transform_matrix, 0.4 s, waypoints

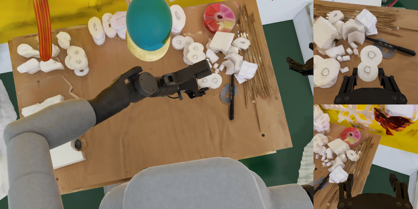R 355 -425 163, 74 33 -58, 38 -92 -3, 72. L 339 -149 61, 9 -73 -67, -99 -13 1, 41. Camera 108 30 1248, 15 -2 -99, -16 -99 0
right matrix: 0.552 0.379 0.743 0.355 0.197 -0.925 0.326 -0.425 0.810 -0.034 -0.585 0.163; gripper: 0.072
left matrix: 0.092 -0.992 0.090 0.339 -0.667 -0.129 -0.733 -0.149 0.739 0.008 -0.674 0.061; gripper: 0.041

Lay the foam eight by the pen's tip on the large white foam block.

right matrix: 0.552 0.379 0.743 0.356 0.197 -0.925 0.326 -0.426 0.810 -0.034 -0.585 0.164
left matrix: 0.112 -0.986 0.123 0.309 -0.660 -0.166 -0.733 -0.020 0.743 0.001 -0.669 0.077; gripper: 0.031
